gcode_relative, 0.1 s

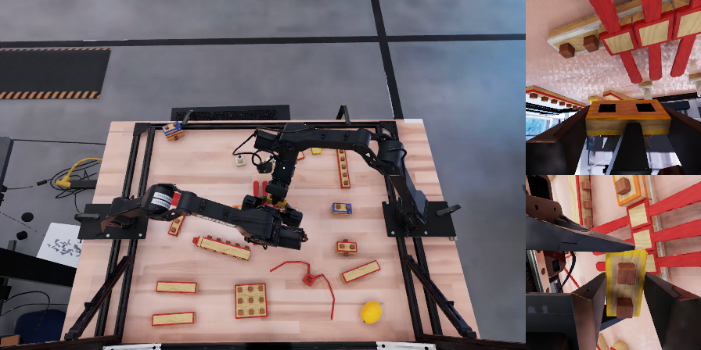R 40 -29 105, -61 23 -76, 73 -23 -65, 31. L 31 -29 103, 73 -23 -65, 33 94 3, 63. Camera -301 15 1024, 42 0 -91, -1 -100 0

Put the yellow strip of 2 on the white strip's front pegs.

T1 G91 G1 X-0.3 Y0.0 Z1.0 A0.0 B0.0 C0.0 S0.0
T2 G91 G1 X-1.3 Y0.6 Z0.2 A0.0 B0.0 C0.0 S78.4
